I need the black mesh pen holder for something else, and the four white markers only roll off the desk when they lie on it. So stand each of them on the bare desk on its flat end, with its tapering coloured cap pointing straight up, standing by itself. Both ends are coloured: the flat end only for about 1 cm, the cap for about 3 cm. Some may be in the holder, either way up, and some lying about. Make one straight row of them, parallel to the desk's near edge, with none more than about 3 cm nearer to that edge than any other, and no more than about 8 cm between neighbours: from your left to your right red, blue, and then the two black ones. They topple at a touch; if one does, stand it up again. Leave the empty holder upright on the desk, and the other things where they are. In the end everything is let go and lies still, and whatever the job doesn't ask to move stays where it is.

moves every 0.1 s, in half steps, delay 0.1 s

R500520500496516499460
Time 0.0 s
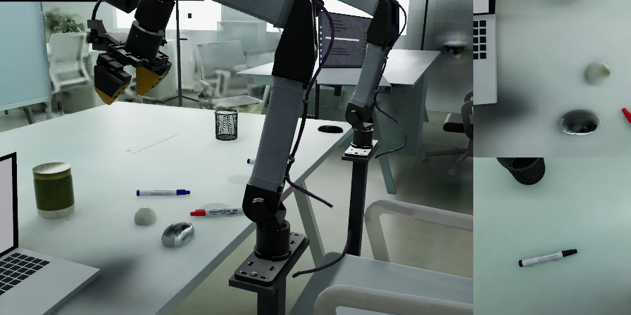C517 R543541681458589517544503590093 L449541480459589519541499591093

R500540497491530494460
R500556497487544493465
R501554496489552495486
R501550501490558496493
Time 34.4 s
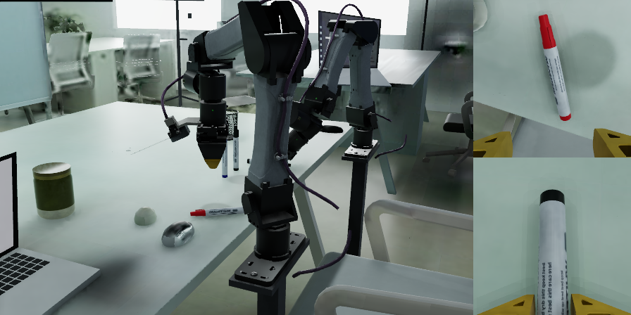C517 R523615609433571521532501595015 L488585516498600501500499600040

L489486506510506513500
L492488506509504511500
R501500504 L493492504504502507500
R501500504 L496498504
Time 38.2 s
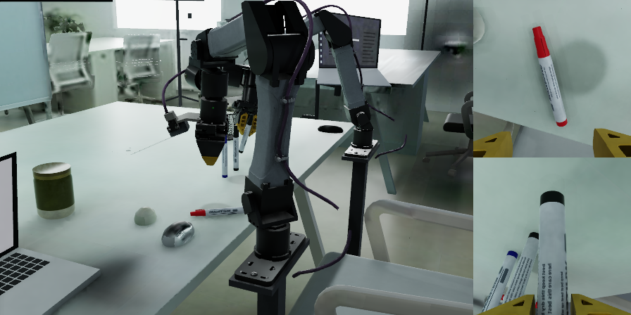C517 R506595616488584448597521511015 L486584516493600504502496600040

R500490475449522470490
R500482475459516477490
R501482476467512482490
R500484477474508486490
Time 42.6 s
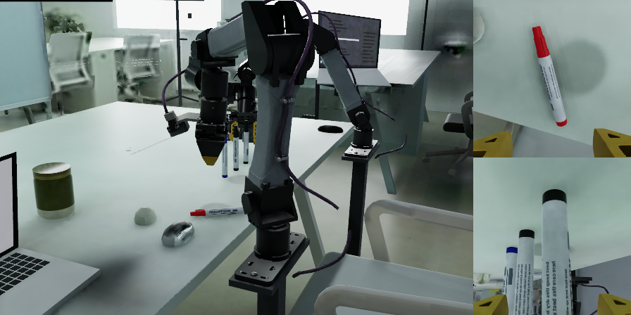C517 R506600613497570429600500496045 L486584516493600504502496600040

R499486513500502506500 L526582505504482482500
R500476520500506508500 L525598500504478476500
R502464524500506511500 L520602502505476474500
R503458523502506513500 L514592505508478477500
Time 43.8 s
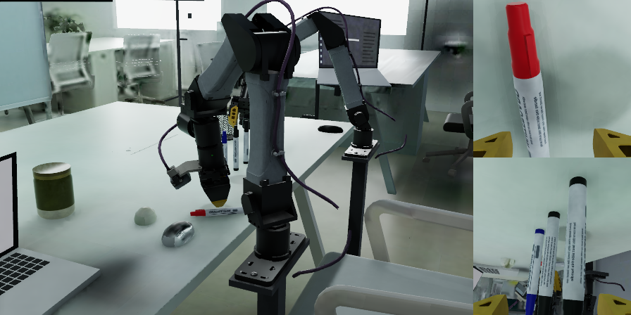C517 R504591622484570431599510487045 L490610520511599510484492598040

R513490501 L510524484491496492500
R511490500 L508522486493496493500
R508492500 L507522487491496492500
R504496501 L508526486489496492500
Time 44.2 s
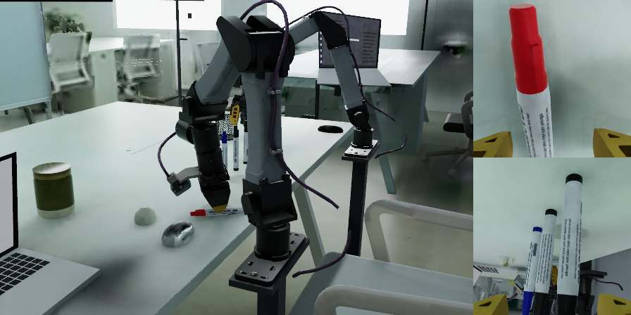C517 R505590622483570431599511487045 L490613519513599507483495598040

L507520487490496493500
L506510491494496494500
L503504494497496497492
L503502494497496497492
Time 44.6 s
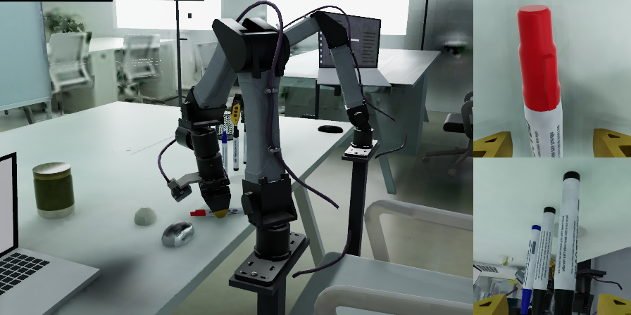C517 R506589622484570431599510487045 L491616518516599504483499599039

L503502494497496497484
L503502494497496497484
L503502494497496497484
L503502494497498497487
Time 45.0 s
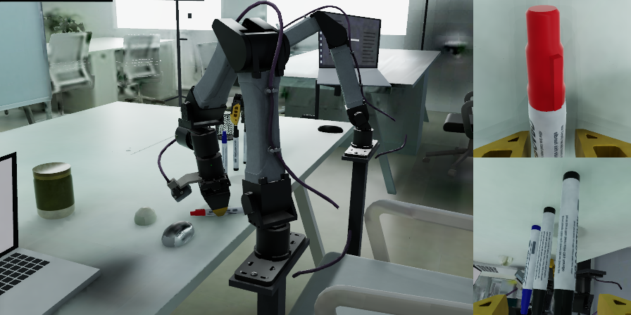C517 R506590622484570431599510487045 L491616518516599504482499598018

L503502494499498499489
L503502494499498499490
L503502494499500499494
L503502494499500499494
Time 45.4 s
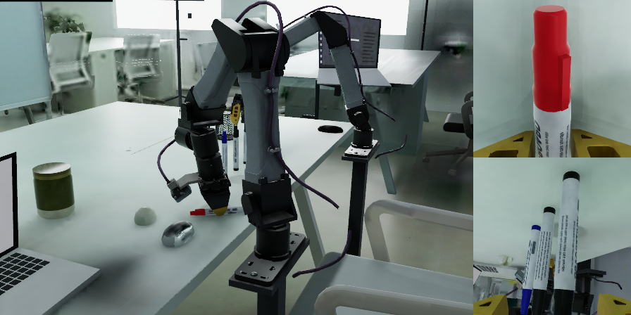C517 R506590622484570431599510487045 L491616518516599504481499598015

L503502494499500499494
L503502494
L503502494
L503502494
L503502494
L503502494
L503502494
L503502494
L503502494
L503502494
L503502494
L503502494
L503502494
L503486497504502504490
L503472497509502508490
L500454500513508524490
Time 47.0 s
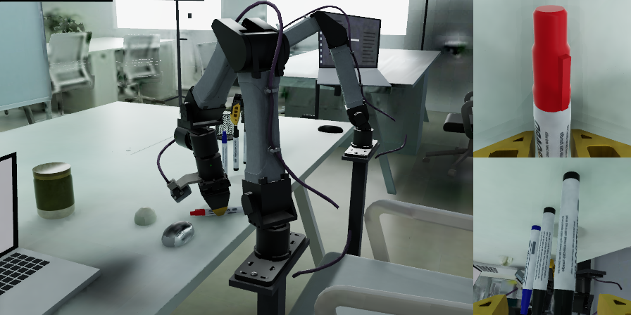C517 R506590622484570431599510487045 L491616518516599504481499598015

L496438510518514539490
L488428524521518551490
L484430529518518556490
L477436533517514558490
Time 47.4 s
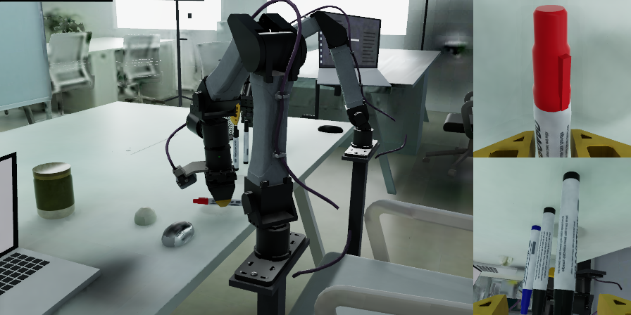C517 R506590622484570431599510487045 L493609518504599510489490599015

L472438537517514561490
L470436546521514562490
L466432553525512563490
L464430560527512565490
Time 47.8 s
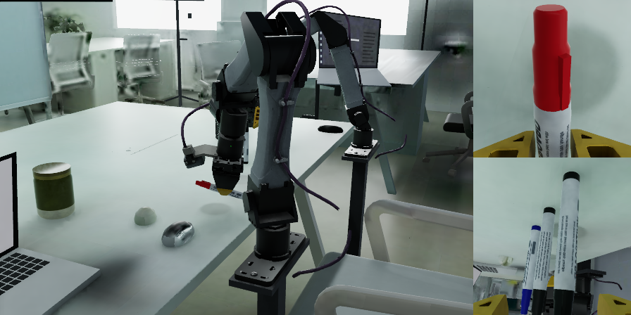C517 R506590622484570431599510487045 L493603520483598513504487599015

L463426567531512566490
L465424571532514564490
L465422574534514566490
L465418577535516567490
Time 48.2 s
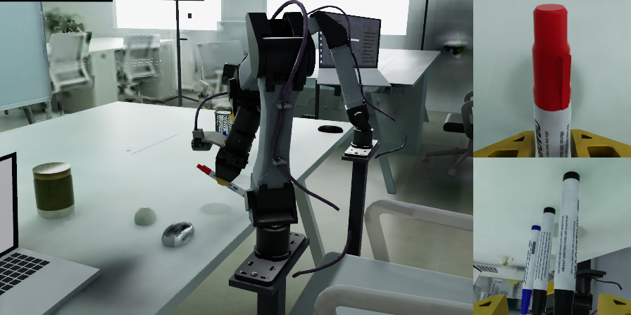C517 R506590622484570431599510487045 L491598525461590521517485597015

L467416580538516567490
L469412581538516567490
L470408583539516566490
L473404585539516566490
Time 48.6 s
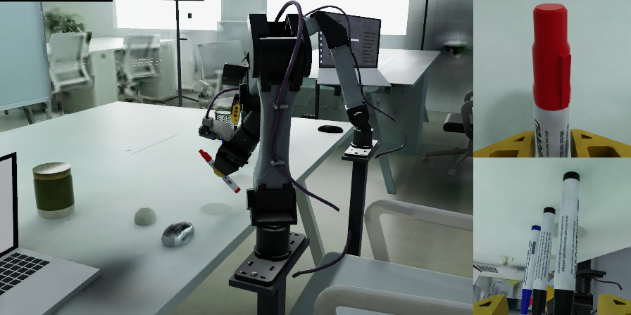C517 R506590622484570431599510487045 L489594532443576532533485593015

L476406585539516566490
L479406585539518566490
L480410584539516563490
L485410582539516560490
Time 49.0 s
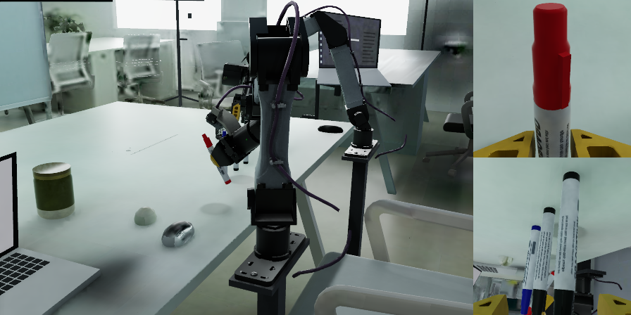C517 R506590622484570431599510487045 L487590540431556545548489587015

L487404582541516559490
L492402578542514554490
L494402575543514553490
L493412588543510542490
